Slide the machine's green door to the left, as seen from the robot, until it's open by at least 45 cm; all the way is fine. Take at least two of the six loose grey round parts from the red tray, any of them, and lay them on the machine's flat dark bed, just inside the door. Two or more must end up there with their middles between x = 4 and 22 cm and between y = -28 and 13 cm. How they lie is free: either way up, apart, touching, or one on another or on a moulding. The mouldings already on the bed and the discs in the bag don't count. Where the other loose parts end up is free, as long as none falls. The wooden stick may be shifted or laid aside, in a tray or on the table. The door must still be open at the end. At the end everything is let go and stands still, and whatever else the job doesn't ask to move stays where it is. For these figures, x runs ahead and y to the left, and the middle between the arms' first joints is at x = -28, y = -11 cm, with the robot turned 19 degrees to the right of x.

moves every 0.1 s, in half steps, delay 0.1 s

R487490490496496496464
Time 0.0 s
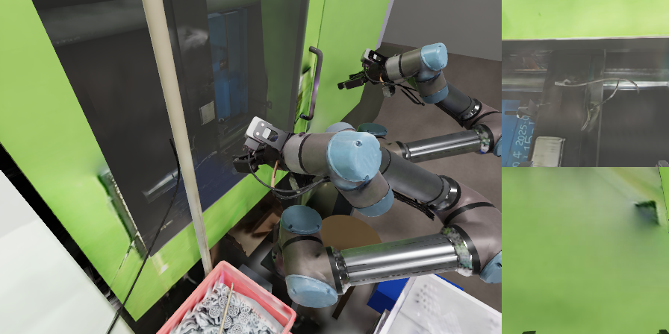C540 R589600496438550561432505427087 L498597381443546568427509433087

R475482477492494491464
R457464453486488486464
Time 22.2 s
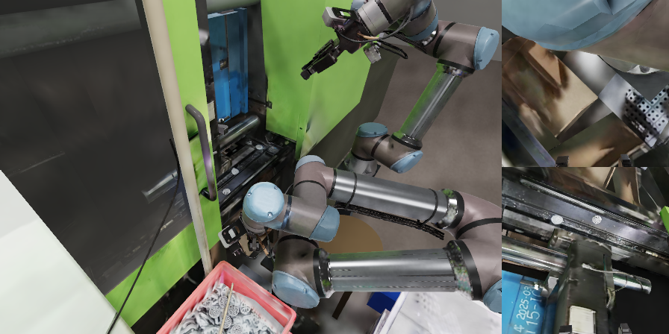C540 R537567430432571518475500403038 L500666365489591540505541409039

L442550286442462501500
L427554292436472498500
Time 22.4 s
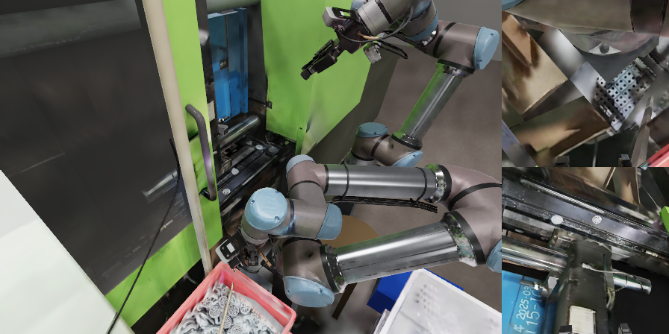C540 R537567430432571518475500403038 L496668353483594529514531406039

L414558299432478493500
L401560335435486493500
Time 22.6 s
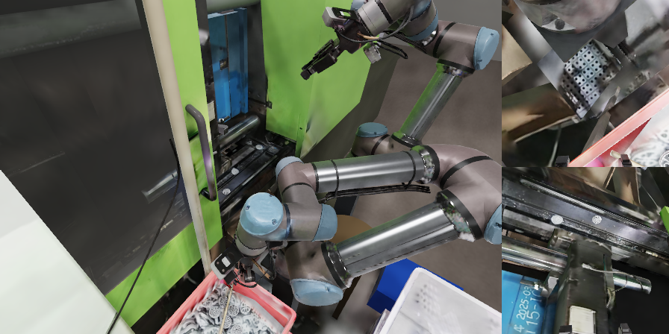C540 R537567430432571518475500403038 L492671340482597515520519404039

L390564367439492495500
L408566411452496496500
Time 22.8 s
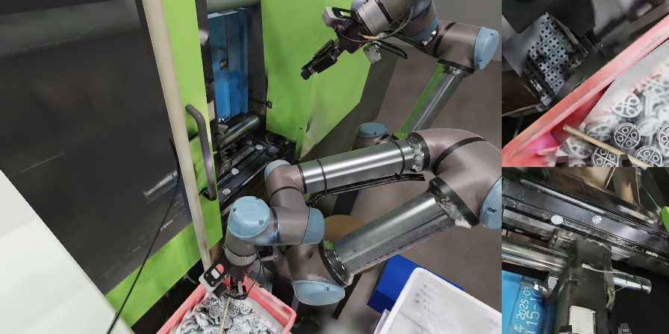C540 R537567430432571518475500403038 L486675330483599501524505403039

L427568445466500500500
L454558470480500500500
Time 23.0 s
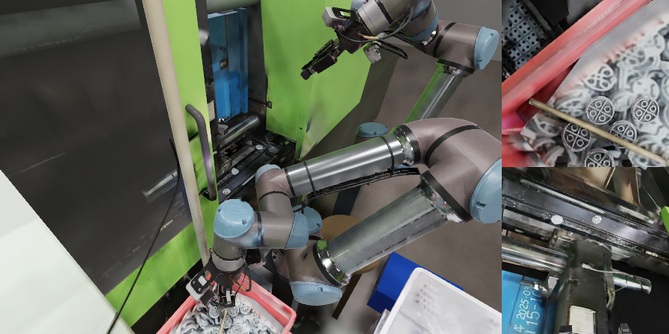C540 R537567430432571518475500403038 L480679323484598490525494403039

L475548485489500500500
L489532494
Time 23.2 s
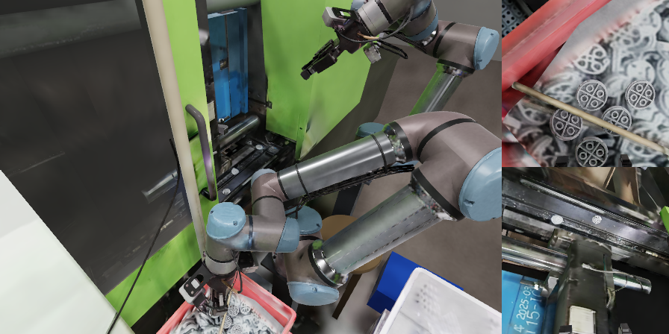C540 R537567430432571518475500403038 L477682321484598485525489404039

L496520499
L499512499
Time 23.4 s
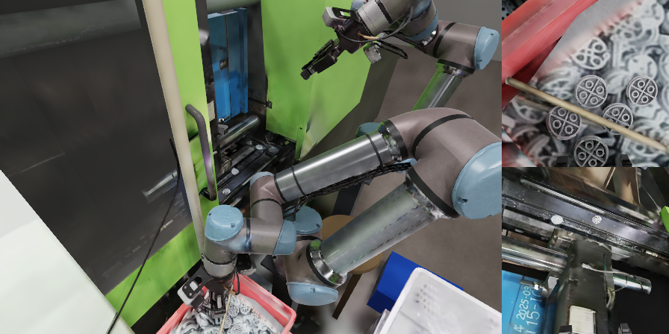C540 R537567430432571518475500403038 L476684320484597483525487404039

L500508500
L500506500
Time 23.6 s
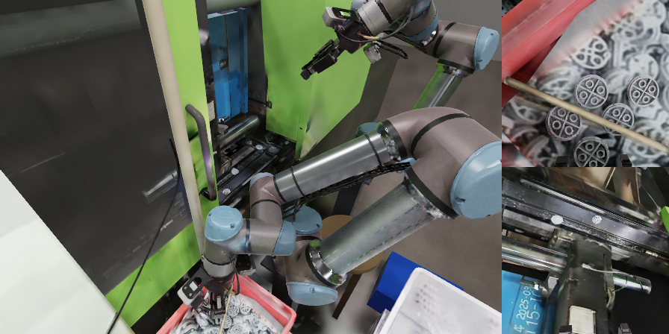C540 R537567430432571518475500403038 L476685320484597483525487404039

hold
hold
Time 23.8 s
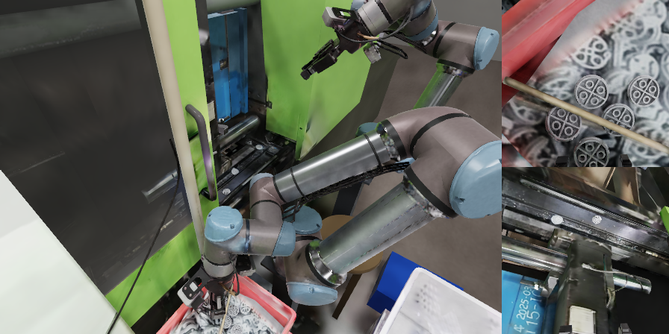C540 R537567430432571518475500403038 L476685320485597483525487404039

hold
hold
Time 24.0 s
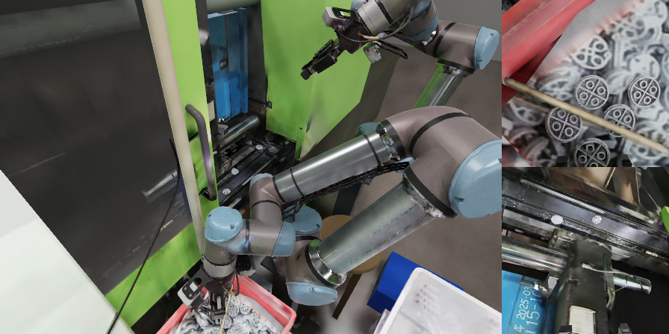C540 R537567430432571518475500403038 L476686320485597483525487404039

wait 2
L500500500
L500502500
L500504500
L500506500
L500508500
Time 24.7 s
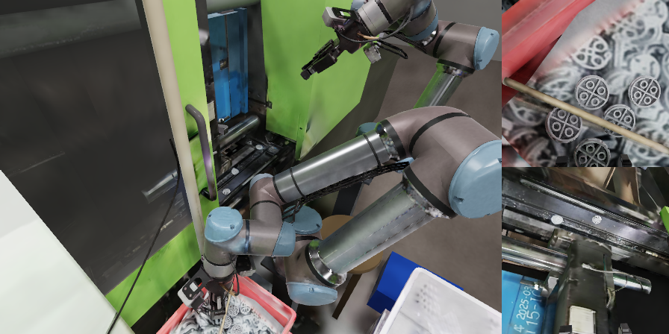C540 R537567430432571518475500403038 L476686320485597483525487404039

L500508500
L499508499
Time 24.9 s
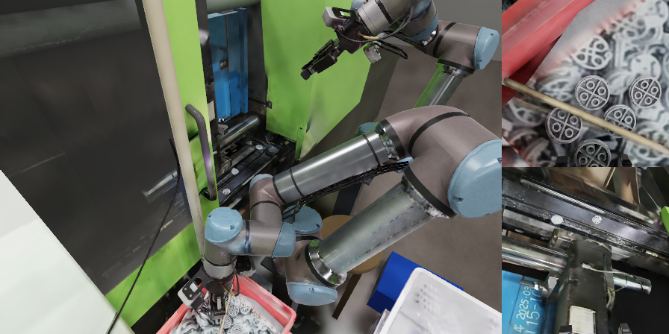C540 R537567430432571518475500403038 L476686320485597483525487404039

L499508499
L500510500
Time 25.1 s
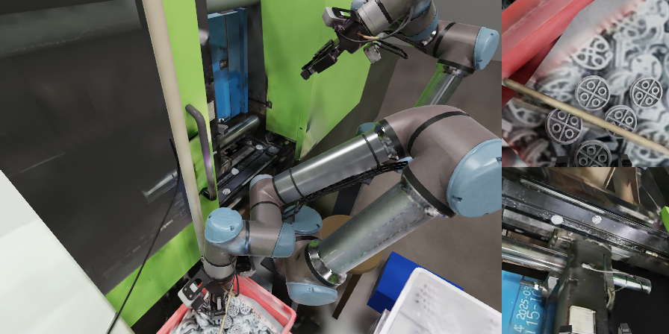C540 R537567430432571518475500403038 L475687320485597483525487404039

L500510500
L500510500
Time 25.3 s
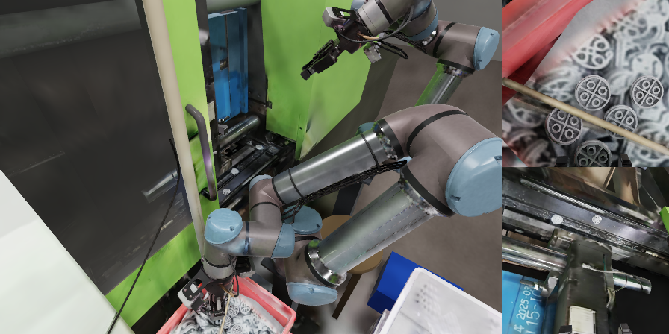C540 R537567430432571518475500403038 L475687320485597483525487404039

L500508500
L500508500
